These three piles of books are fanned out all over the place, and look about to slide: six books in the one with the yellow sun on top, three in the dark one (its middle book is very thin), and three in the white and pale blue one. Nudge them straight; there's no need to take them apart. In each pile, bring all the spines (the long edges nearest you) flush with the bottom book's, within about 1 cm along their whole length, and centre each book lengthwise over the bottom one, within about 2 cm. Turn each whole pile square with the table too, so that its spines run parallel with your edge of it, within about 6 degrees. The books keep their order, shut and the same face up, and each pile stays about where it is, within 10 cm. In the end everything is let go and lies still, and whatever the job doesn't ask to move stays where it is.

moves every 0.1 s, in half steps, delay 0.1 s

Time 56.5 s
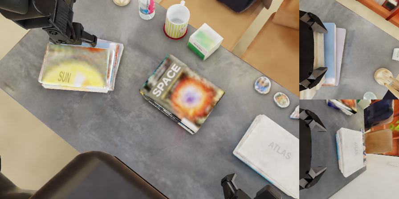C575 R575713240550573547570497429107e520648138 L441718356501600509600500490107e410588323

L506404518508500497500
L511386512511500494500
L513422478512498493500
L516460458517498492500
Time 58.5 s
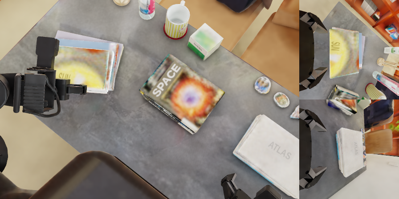C575 R575713240550573547570497429107e520648138 L440702312505593536599499489107e367616263

L496558498
L501558502
L502566509
L500560507
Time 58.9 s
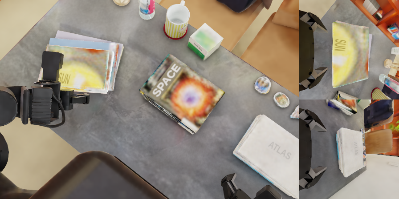C575 R575713240550573547570497429107e520648138 L439714311504593537599500490107e369621261

L502558509
L502566509504498499500
L500546507e520534483
L502516523
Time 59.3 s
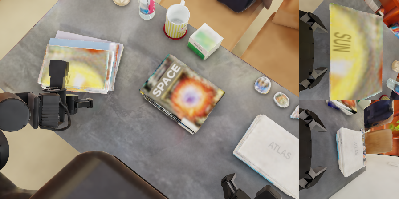C575 R575713240550573547570497429107e520648138 L440726310504593537599500490107e372628260

L503500545
L503496558
L502496556
L502496543
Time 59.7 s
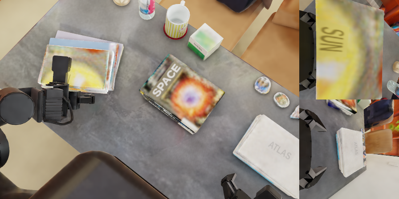C575 R575713240550573547570497429107e520648138 L440728315504593536600499490107e374630261

L502494536
L480500513504504499500
L456510495504510499500
L431516491502516503500
